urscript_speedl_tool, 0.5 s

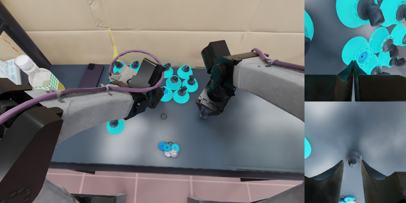R 174 539 239, 14 97 18, 79 0 -61, 29. L 12 540 300, 14 78 61, 56 -57 60, 0. Camera 578, -2 89 45, 100 2 0

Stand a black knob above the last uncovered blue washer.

speedl(in_tool([-0.001, 0.002, 0.006, -0.01, -0.02, 0.00]), a=5) # right
rq_move(189) # right
speedl(in_tool([0.000, 0.000, 0.000, 0.00, 0.00, 0.00]), a=5) # left
rq_move(255) # left
